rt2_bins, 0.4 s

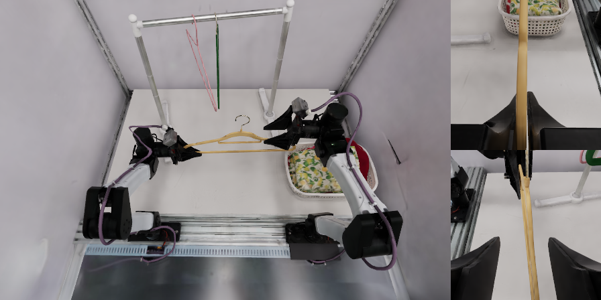R 252 -108 328, 4 100 0, 100 -4 0, 47. L 250 132 201, 5 -100 0, -100 -5 0, 5. Camera -166 12 960, 49 2 -87, 1 -100 -2

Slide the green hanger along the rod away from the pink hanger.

0 131 148 139 128 128 84 115 107 161 116 128 127 176 255
